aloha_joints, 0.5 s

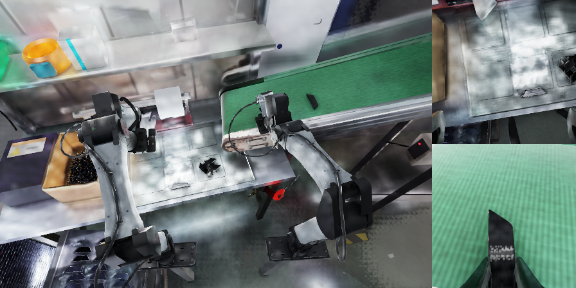R joints 14 84 69 -25 12 -9, 421 -162 226, 78 -2 -62, 17 -95 25, 21. L joints 14 76 99 -85 5 11, 270 279 311, 46 2 -89, 3 -100 -1, 98. Camera -150 43 917, 55 -1 -83, -5 -100 -2
[0.241, 1.335, 1.724, -1.483, 0.093, 0.188, 1.00, 0.240, 1.458, 1.198, -0.434, 0.212, -0.156, 0.21]

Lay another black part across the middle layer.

[0.241, 1.335, 1.724, -1.483, 0.093, 0.188, 1.00, 0.561, 1.373, 1.022, -0.254, 0.136, -0.049, 0.14]
